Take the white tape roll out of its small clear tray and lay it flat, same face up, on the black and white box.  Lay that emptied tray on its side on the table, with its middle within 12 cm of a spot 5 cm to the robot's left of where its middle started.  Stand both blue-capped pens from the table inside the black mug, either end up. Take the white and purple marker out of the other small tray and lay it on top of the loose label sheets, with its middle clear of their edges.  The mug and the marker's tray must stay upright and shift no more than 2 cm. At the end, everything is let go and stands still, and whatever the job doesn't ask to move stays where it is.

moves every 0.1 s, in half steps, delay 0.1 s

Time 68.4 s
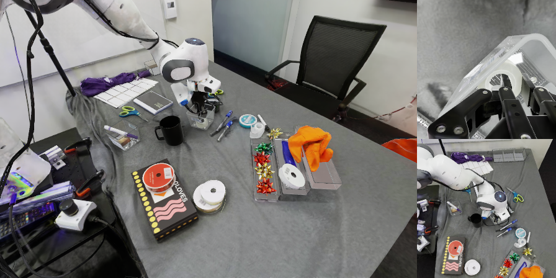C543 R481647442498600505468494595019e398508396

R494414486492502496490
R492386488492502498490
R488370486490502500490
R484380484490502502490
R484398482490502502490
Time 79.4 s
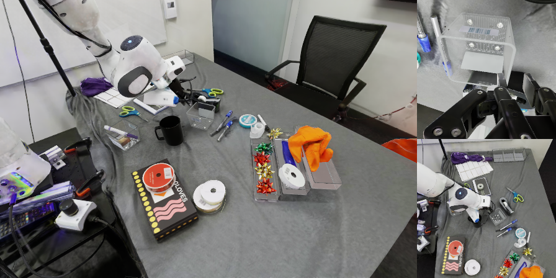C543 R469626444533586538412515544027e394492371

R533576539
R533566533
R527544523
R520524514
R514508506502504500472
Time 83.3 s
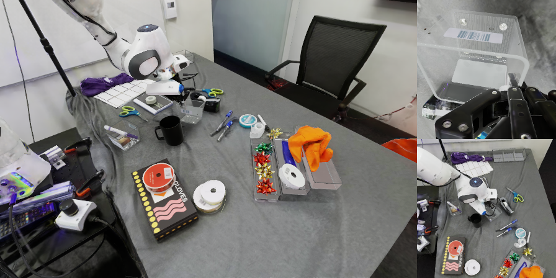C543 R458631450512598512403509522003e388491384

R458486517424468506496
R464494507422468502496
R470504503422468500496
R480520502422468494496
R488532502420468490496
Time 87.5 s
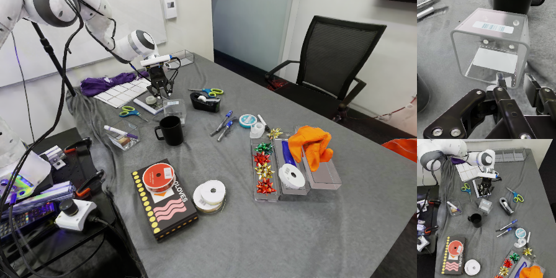C543 R441631466529563428405508469029e378519423

R574374436562538506500
R590388402570540504500
R595426376570540502500
R589458366570538502500
R585488366568536500500
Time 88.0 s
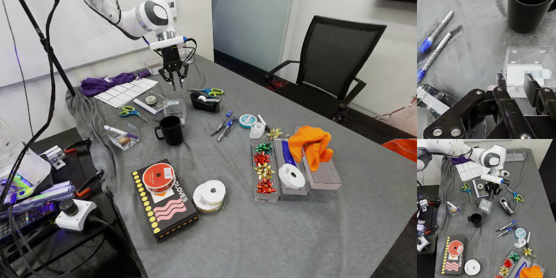C543 R464612452514586451401516498029e384501405

R583506370568534500500
R585522374568534498500
R589530378568534498500
R591540382568534496500
R595548388566534496500
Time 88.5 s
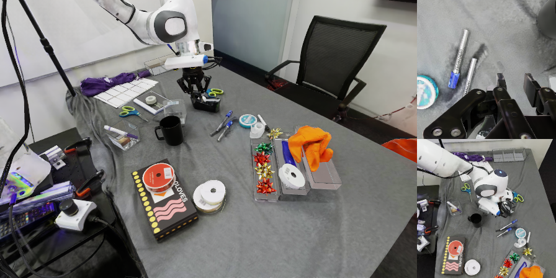C543 R485617427508599487405511528029e391493384

R588562404564534494500
R586578420562532494500
R563582456546522493500
R542578485532514493500
R526548513518506492500
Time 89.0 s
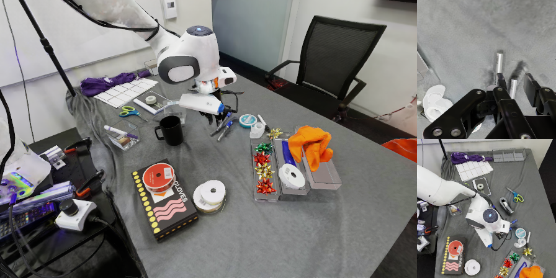C543 R498631408509598516412500548029e400498371

R517518526512502492500
R515498524508500494500
R514488514508500494500
R512488506506500494500
R510490504506500494500
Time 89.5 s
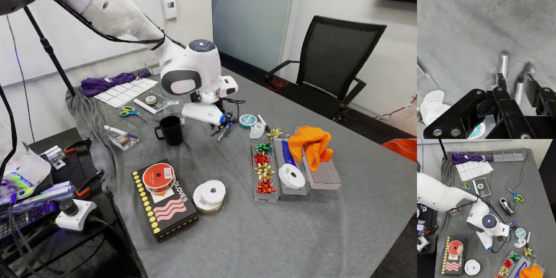C543 R499634411510598519413499549029e403502369

R506494502504500496500
R504496500
hold
hold
hold
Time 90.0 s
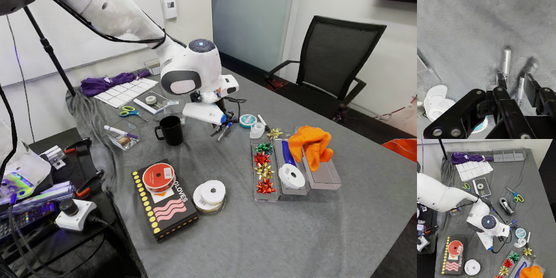C543 R501633411512597521413500549029e404502369

R496500500
R496500500
R496500500
R496500498
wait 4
R502518502
R506536504500498500500
R512562510
R518584514500496500500
R524588519
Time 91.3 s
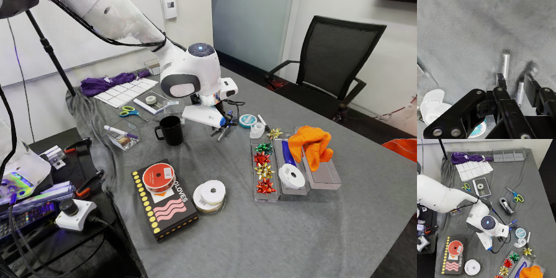C543 R499638411511597521413500549029e405505369

R527582523
R529568523
R530556521
R528538517
R524526513
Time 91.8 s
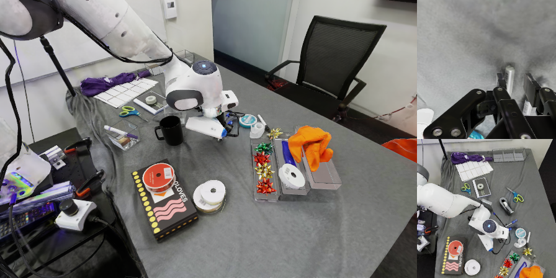C543 R501650414511597522412498548029e410512370

R520516506496498498470
R516508504496498498470
R514504502496498498474
R510502500496498498484
R506498498496498498489
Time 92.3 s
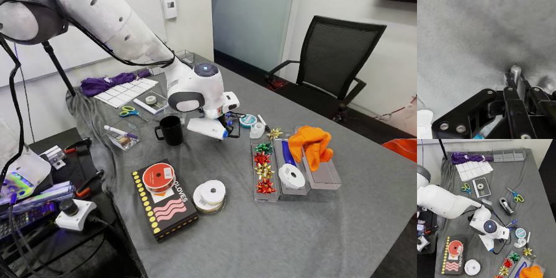C543 R502650415511597522413499548010e410513370

R500494496496498498489
R492476494496498498489
R486456490
R482424488
R482396484
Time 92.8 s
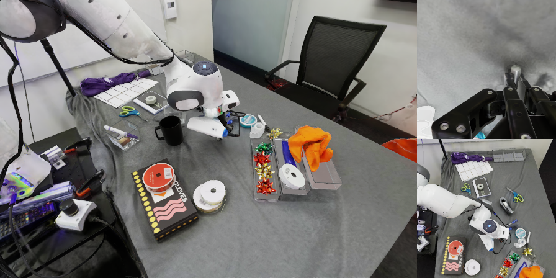C543 R502647414512597522412500548010e409511370

R480396484
R476406485
R474440489498500506490
R476468491498500508490
R478490495498500508490
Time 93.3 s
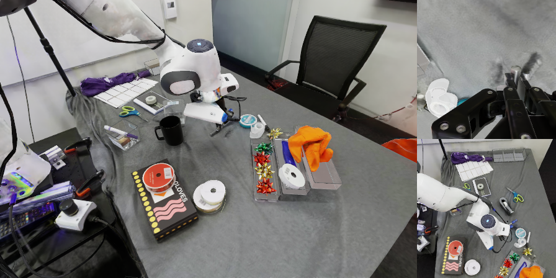C543 R502632412515597521412503547010e403502369

R482498498500500508490
R486500498500500506490
R488498500
R492496500
R494494500
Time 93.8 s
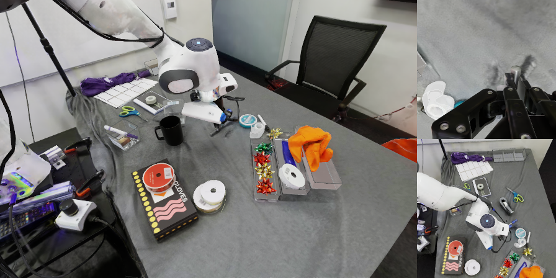C543 R500632412512597521412501547010e403501369

R498494500
R500496500
hold
hold
hold
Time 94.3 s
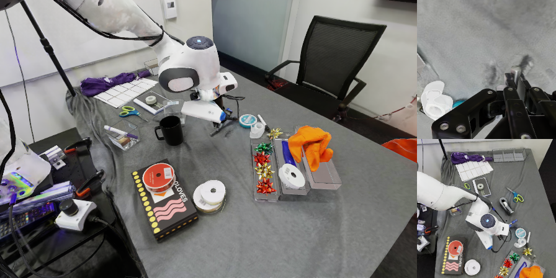C543 R499631412512597521412500547010e401499370

hold
R480492498486494502490
R460482495470486501490
R436454490446474503490
R420428490430466502490
R416402488420462502490
R420386484416460500490
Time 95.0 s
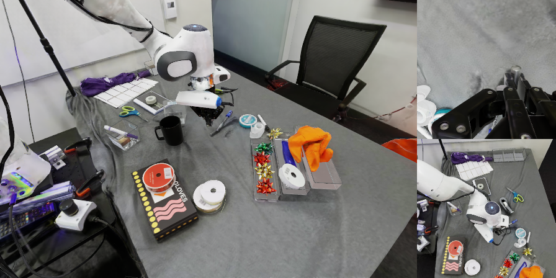C543 R490627412506600499406506534010e396495376

R427382478416458498490
R435384474416458498490
R439386474416456498490
R445388479418456498490
R446388483418456498490
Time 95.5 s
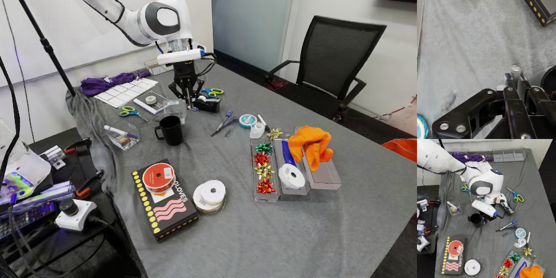C543 R472604409510584447401511498010e380486388

R448390487418454498490
R440392489420454498490
R432396490422454500490
R434448492446466501490
R440498497468476499490
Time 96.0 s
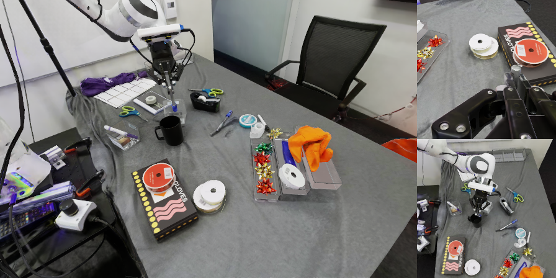C543 R458587407526551418404501471010e372484393

R468534495486486498490
R490548494494490496490
R510552500498492494490
R522560511500492494490
R528568515500492494490
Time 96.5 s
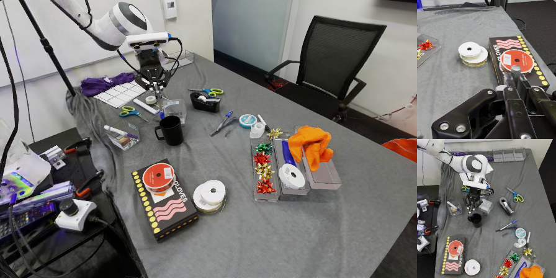C543 R450593405527546415405498468010e370484396

R530574515500492494490
R530592515502492494490
R530606517502494494490
R530608517502494494490
R532604517502494494490
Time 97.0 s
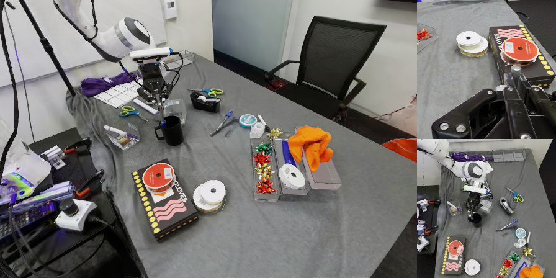C543 R450607404528546415405497468010e374489400

R532588519502494494490
R532574519502494494490
R532554519502494494490
R530538519502494494490
R530526517502494494521
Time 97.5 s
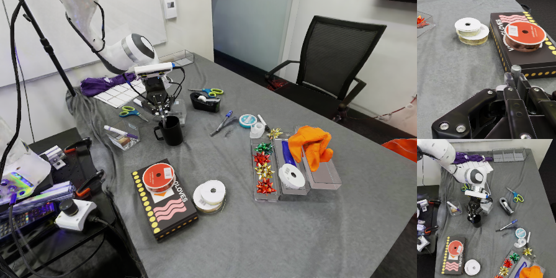C543 R450617404528545415405498468010e378495404

R530520517502494494521
R530516517502494494520
R530512517502494494511
R526512515502494496500
R518510510
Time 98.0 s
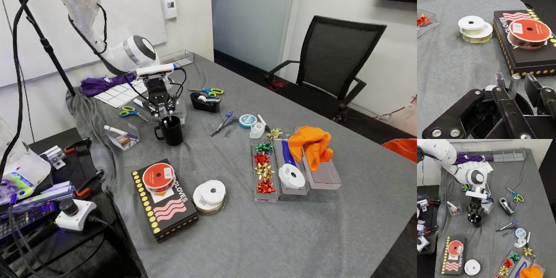C543 R452618405529545416406499467031e379496405

R512506508
R510504506
R510504506
R508504506
R504502504
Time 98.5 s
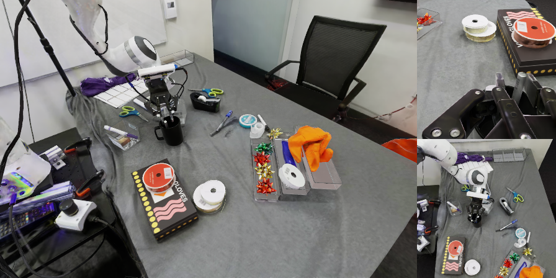C543 R454619406531546416406500466031e379497406

hold
hold
hold
hold
hold
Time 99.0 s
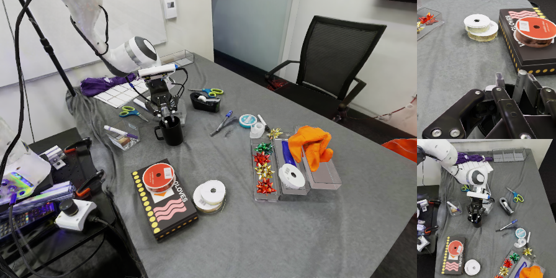C543 R454619407531545417406500465031e379497406

R490478512
R479454526502502500500
R507446542526514499500
R533438553548528497500
R567450554570540498500
R595466546584544500500
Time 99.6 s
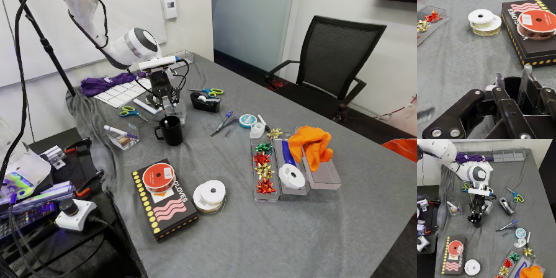C543 R458614415527558423404509473031e379495403

R609488535588546502500
R613506531588544502500
R611522531588544500500
R607532535588542500500
R601546536588542500500
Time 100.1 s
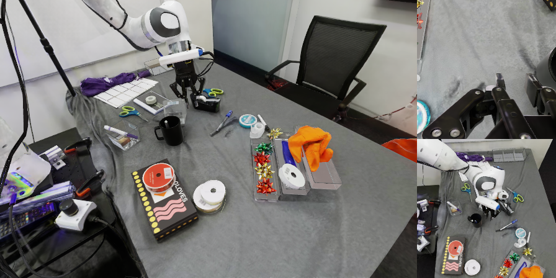C543 R480614420513591461402518510031e387492390

R599556538588542500500
R591574536588542500500
R585586534588540498500
R561586532570530498500
R541582529550520499500
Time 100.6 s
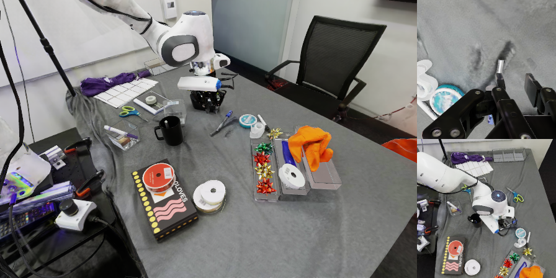C543 R496625424510599505409508541031e397497381

R521552531530510501500
R511522534518504500500
R507498530512500500500
R505486522510498500500
R504486516508498500500
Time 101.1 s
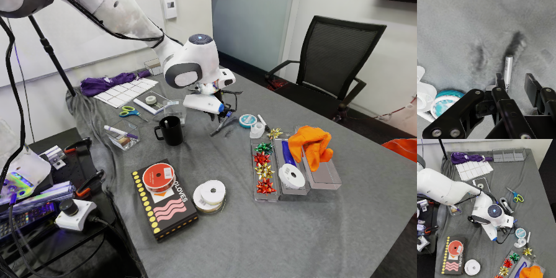C543 R500635426512598518412502548031e404505376

R502490510506498500500
R500492506
R498496502
hold
hold
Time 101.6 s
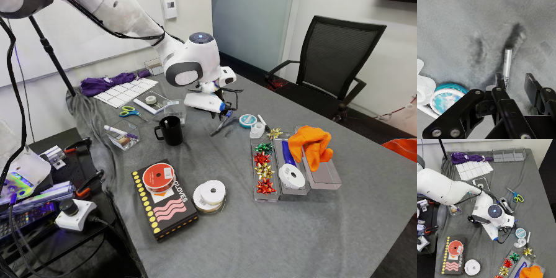C543 R500633427512597521412501547031e404505376

hold
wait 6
R502520504
R506538508500498500500
R512564514
R519584522
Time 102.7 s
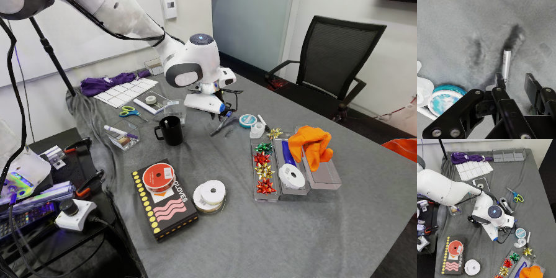C543 R499636427511597521412499547031e405507376

R527586527
R531582527
R531568523
R532554517
R530536511
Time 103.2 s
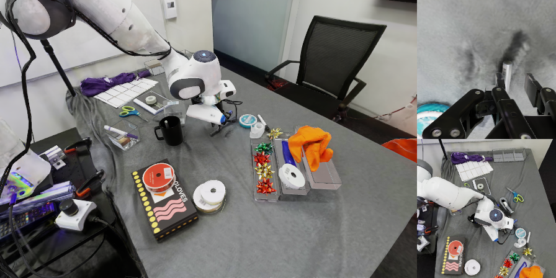C543 R500649431509597522412498547031e409514378

R528524507498498496500
R524512505498498496468
R520508502496498496468
R514506500496498496472
R510504498496498496482
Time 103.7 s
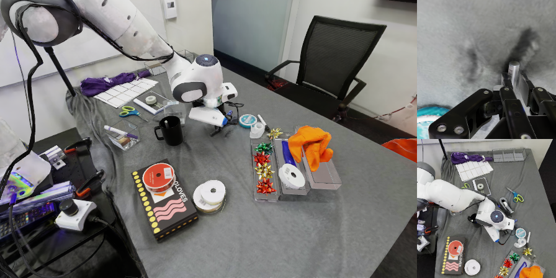C543 R501650431510597523412498547011e411517378

R504498496496498496489
R500494494496498496489
R494476490496498496489
R488456486
R486422484
R486396480
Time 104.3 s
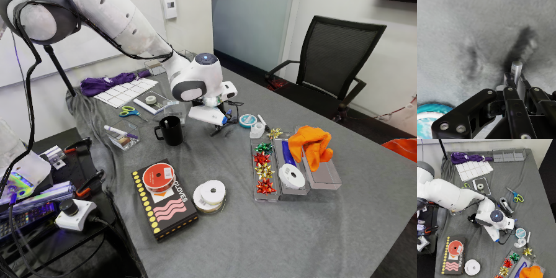C543 R501647431511597523411499546011e409514378

R484396480
R481406478
R478438481
R478466485
R480488492
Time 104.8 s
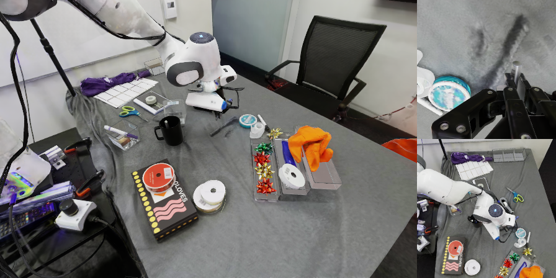C543 R501632429513597522411502545010e404505376

R484498494
R488498496
R492496496
R494494496
R494492498
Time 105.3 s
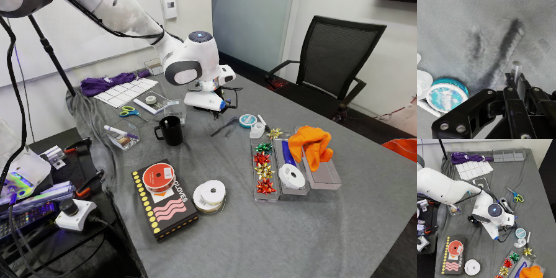C543 R500632429512597521411501545010e404504376

R496494498
R496496500
hold
hold
hold
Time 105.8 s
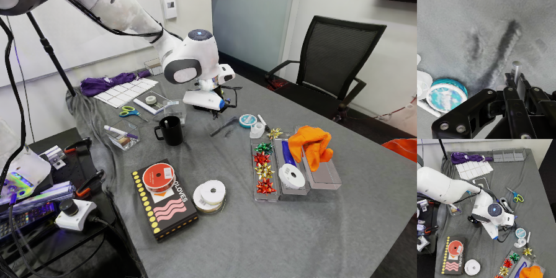C543 R499632428511597521411500546010e403503376

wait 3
R496478498498498500490
R488456494494496500490
R466412483478488501490
R447376473460480503490
R429360460440472503490
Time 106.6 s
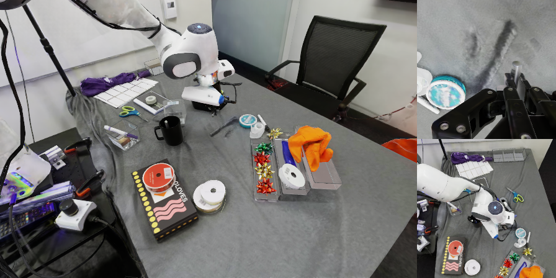C543 R496624427508598516409501542010e398498377

R419356456428466500490
R419372454420462498490
R425390452418460498490
R435408452418460498490
R443420455418460500490
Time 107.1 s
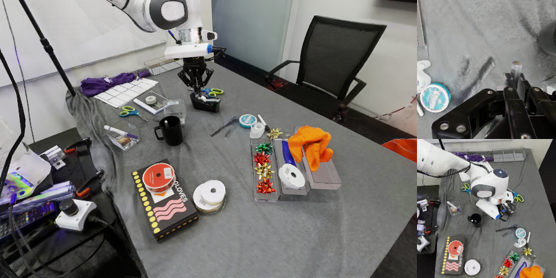C543 R480600421507595471402512515010e384486383

R451430457418458500490
R457432463418458498490
R463436467418456498490
R463438469418456500490
R451442467424458500490
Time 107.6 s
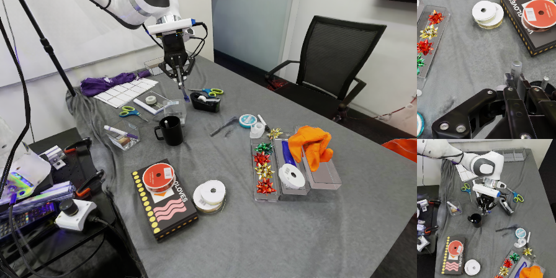C543 R468587413518569430402509484010e376484389

R441446465430460502490
R441476465452470501490
R443502467472478501490
R467524477488486500490
R488534486494492496490
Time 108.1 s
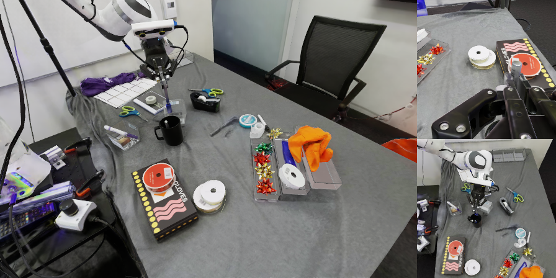C543 R455585407527547416405498468010e371484393

R508544502498492494490
R522552517500492494490
R527564523502492496490
R529574525502492496490
R531592527502492496490
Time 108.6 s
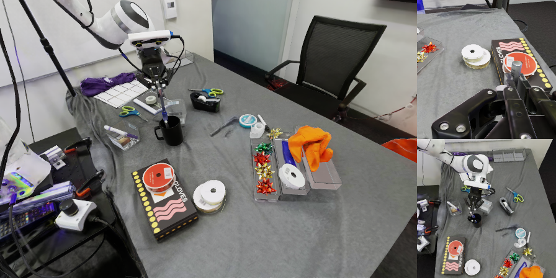C543 R453592405528546415405498468010e373485395

R533606527500494494490
R533608525500494494490
R535604525500494494490
R535588525502494494490
R535570525502494494490
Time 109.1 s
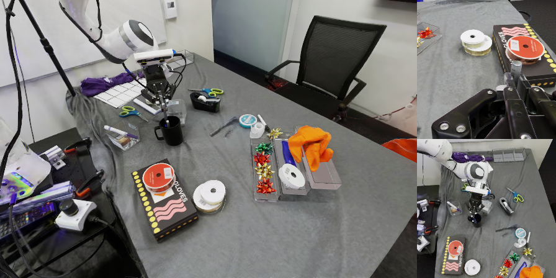C543 R453607406529545415406498467011e377491399

R531556525504494496490
R527556527504494496490
R525556527504494496521
R525554527504494496521
R525552527504494496520
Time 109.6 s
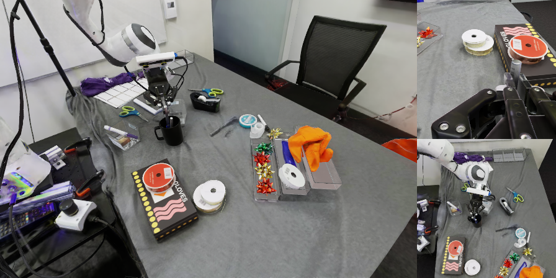C543 R454609406529545415406498467020e379493401

R525538523502496496511
R527524523502496496500
R527516523504494496500
R526514521504494496500
R524514521504494496500
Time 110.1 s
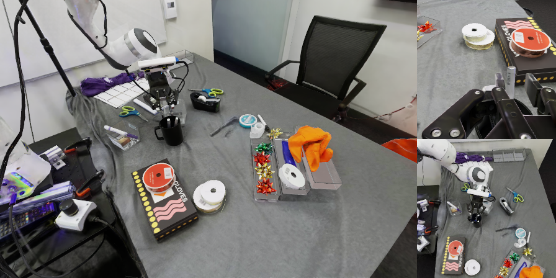C543 R454612407529545416406498467031e380495402

R522514517502496496500
R516512512
R510508508
R504504504
hold
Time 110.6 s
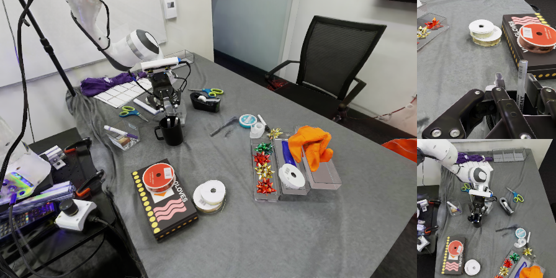C543 R457614409531545417406500465031e381496404

hold
R498496498
R498496498
R498496498
R498496498
R498496498
R498496498
R498496498
R486476510
R475454521
R451448529510524494500
R427446530518548490500
R411460526526570487500
